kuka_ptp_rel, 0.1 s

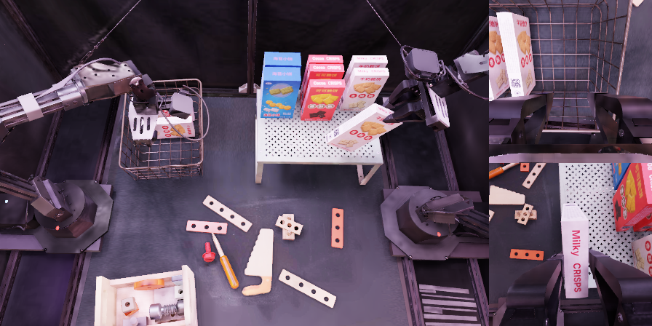R joints -71 -40 24 38 90 -67, 137 -288 336, 1 65 -76, 100 -1 0, 20. L joints 36 -12 25 2 77 29, 171 249 177, 1 -1 -100, -100 -9 -1, 38. Camera -293 8 957, 44 0 -90, 2 -100 1

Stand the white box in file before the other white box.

R: GRIP(0.0)
L: PTP_REL {A1 -0.01, A2 0.18, A3 -0.17, A4 0.00, A5 0.17, A6 -0.31}
L: GRIP(39.5)
